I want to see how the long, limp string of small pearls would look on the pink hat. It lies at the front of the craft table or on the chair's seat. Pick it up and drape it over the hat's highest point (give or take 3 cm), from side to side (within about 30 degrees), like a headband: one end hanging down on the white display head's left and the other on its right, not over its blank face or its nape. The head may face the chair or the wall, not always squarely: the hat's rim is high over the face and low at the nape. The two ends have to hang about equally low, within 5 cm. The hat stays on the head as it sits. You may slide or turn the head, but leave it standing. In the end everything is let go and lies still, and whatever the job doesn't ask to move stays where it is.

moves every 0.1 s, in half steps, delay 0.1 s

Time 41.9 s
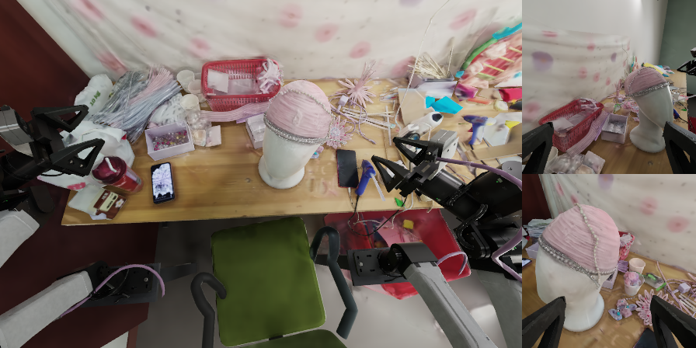C569 R571601305439520576578500563069 L420590309581487557557497418090

R492500494503494500500
R495502496
R497502497
hold
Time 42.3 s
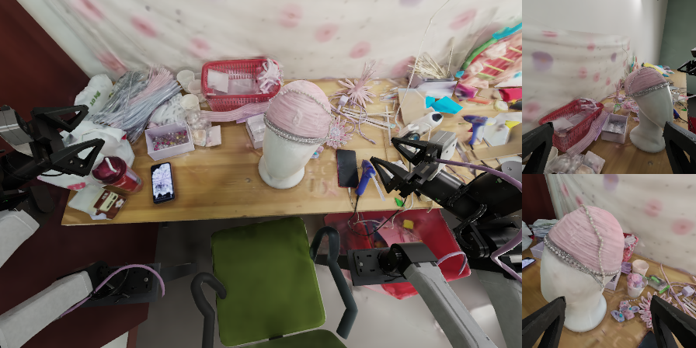C569 R570601305437520575576499565069 L420590309581487557557497418090

hold
hold
hold
hold
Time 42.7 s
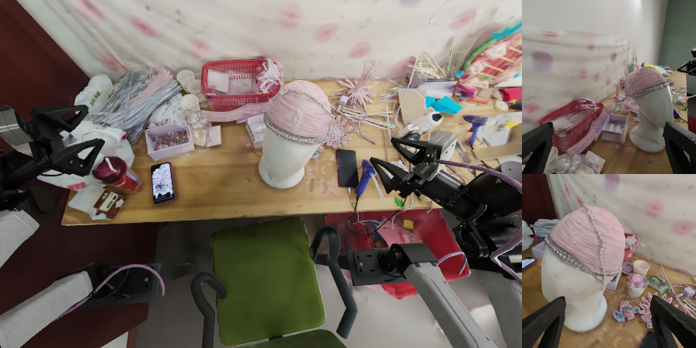C569 R570601305436519575576499565069 L420590309581487557557497418090

hold
hold
hold
hold
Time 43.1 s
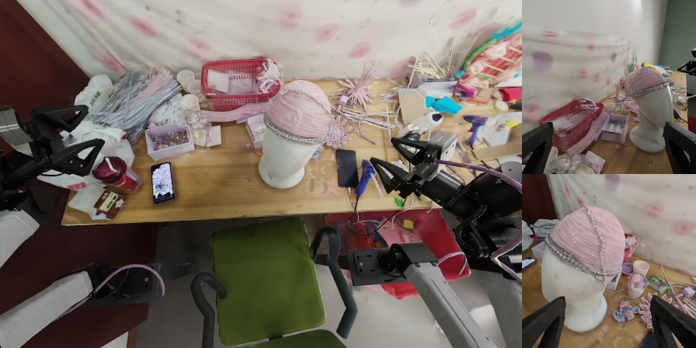C569 R570601305436519575576499565069 L420590309581487557557497418090

hold
hold
hold
hold
